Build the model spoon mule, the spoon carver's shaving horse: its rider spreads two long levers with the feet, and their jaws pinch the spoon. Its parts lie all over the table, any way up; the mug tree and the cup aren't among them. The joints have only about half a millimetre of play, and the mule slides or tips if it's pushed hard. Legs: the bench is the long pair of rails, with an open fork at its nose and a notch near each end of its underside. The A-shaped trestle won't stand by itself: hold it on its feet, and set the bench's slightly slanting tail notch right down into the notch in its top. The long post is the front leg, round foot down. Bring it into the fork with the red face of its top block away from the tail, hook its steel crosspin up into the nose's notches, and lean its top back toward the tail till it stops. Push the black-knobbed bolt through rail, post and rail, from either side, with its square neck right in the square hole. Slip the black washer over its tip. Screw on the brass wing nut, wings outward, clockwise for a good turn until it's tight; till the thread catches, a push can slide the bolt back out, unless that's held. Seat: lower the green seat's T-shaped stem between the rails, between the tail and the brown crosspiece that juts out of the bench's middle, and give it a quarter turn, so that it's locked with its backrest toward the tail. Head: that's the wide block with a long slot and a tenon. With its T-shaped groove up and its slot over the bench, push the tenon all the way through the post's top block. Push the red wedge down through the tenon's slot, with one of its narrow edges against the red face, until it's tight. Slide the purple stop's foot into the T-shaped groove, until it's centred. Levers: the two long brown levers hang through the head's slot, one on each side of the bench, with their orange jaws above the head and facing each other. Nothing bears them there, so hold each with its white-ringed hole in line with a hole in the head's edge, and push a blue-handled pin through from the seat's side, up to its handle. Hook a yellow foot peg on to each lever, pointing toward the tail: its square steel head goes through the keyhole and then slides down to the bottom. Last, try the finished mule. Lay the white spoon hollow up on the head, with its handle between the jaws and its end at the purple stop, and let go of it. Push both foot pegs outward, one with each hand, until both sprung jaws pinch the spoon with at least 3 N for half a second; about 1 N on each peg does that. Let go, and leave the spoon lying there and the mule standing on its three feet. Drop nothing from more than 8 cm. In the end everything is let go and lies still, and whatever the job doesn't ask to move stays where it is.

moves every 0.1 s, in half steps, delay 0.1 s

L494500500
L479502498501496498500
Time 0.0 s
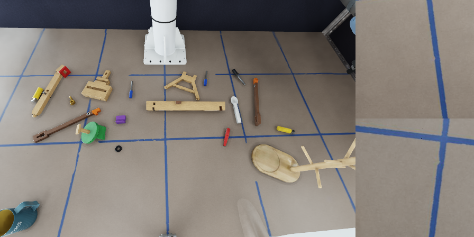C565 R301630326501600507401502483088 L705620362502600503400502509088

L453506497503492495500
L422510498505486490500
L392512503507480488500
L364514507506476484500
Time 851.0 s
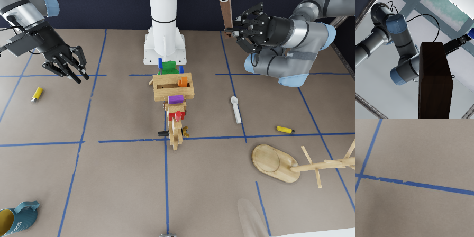C565 R424613338537588470409529471032 L541567355401489496497561421015

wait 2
R508498498499500498500
R532492497496494493500
R570482496487486485500
R616470497478478475500
R663452502471470465500
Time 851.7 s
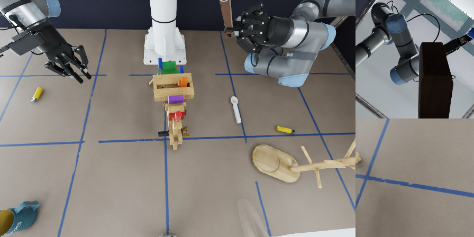C565 R427612338541586469410531468032 L541567355401489496497561421015

R704432512464464455500
R737408525458460444500
R689422525465468454500
R700402541464468444500
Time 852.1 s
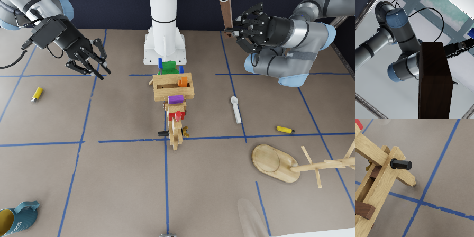C565 R450605339559573465422539451032 L541567355401489496497561421015

R708382559464468436500
R720352579463468423500
R672378568471474438500
R666360580471478431500
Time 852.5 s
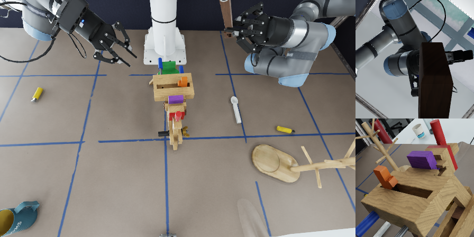C565 R475591345580549465442548435032 L541567355401489496497561421015

R652348590474480426500
R645330603477482417500
R628322608480486412500
R602326605486488412500
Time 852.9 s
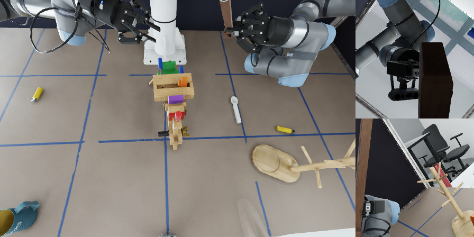C565 R494573355593519469464554424032 L541567355401489496497561421015

R575340597492492417500
R551362581497496428500
R531390564501498439500
R518422545501498456500
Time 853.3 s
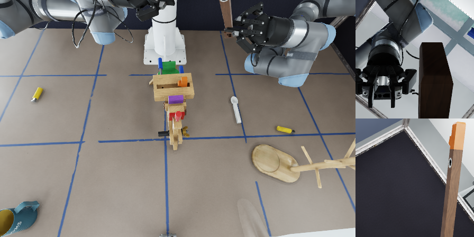C565 R505554367595485473487559421032 L541567355401489496497561421015

R510450528502500472500
R505472515501500483500
R502486508500500492500
R501494504
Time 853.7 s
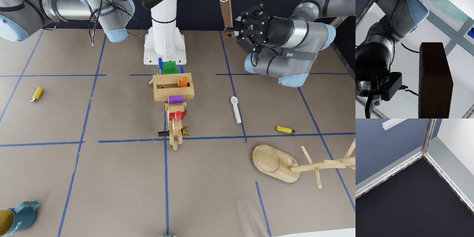C565 R507546371592471473496561421032 L541567355401489496497561421015

hold
hold
hold
hold
